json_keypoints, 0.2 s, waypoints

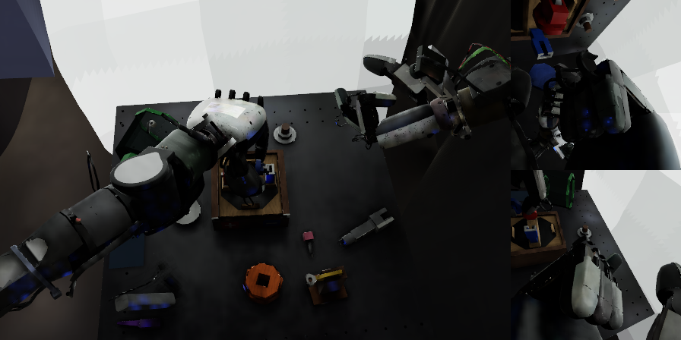R 614 -172 154, 89 22 -41, 43 -71 55, 45, tips 39 106 68, 42 36 74, 23 74 2, 36 73 -13, 47 71 -29. L 490 0 120, -15 -65 -74, 98 -21 -1, 25, tips 34 -96 76, 32 -43 79, 25 -73 17, 41 -70 5, 56 -67 -8. Camera 160 47 690, 50 -6 -86, -13 -99 0
{"right": {"points": [507.3, -198.3, 202.3, 600.0, -149.1, 135.6, 627.7, -195.3, 171.5], "thumb": [39.4, 105.7, 67.9], "index": [42.3, 35.7, 74.3], "middle": [22.7, 74.2, 1.9], "ring": [35.9, 73.0, -12.9], "little": [47.2, 70.9, -29.1]}, "left": {"points": [507.5, 78.4, 208.9, 511.3, -4.9, 119.8, 467.8, 4.4, 120.4], "thumb": [34.4, -96.1, 76.1], "index": [32.2, -43.2, 78.6], "middle": [25.5, -73.2, 16.8], "ring": [40.7, -69.8, 4.8], "little": [56.3, -66.6, -7.7]}}

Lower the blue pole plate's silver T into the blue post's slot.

{"right": {"points": [507.3, -198.3, 202.2, 598.8, -147.3, 134.0, 628.8, -197.3, 172.9], "thumb": [39.5, 105.2, 67.9], "index": [42.4, 36.6, 74.0]}, "left": {"points": [515.1, 78.2, 204.9, 512.2, -5.8, 118.7, 492.4, -3.6, 119.5], "thumb": [34.4, -96.9, 76.3], "index": [32.2, -42.9, 78.7]}}
